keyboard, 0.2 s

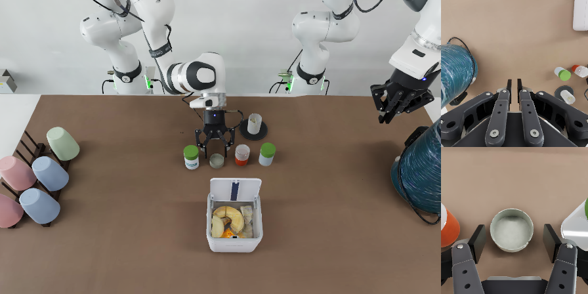R 4 861 593, 5 69 -72, -100 0 -8, 67. L 406 516 474, 1 100 -3, -99 1 13, 12. Camera 889, 2 81 59, 100 -2 0

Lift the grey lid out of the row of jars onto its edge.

R> x1
